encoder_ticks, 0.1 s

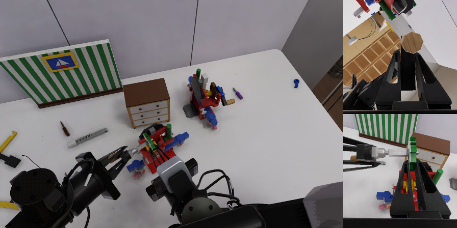R joints 77 100 -50 -41 -59 2, 238 13 229, 95 29 -10, 30 -95 8, 7. L joints -42 76 -37 -25 -10 -135, 258 76 210, 59 -76 -29, 72 33 61, 16. Camera 58 25 663, 51 -13 -85, -26 -97 0
2920,3181,1478,1585,1374,2072,7,1575,2915,1631,1769,1933,513,16

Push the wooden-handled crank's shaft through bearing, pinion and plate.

2909,3168,1494,1577,1383,2070,0,1585,2902,1634,1784,1924,520,0
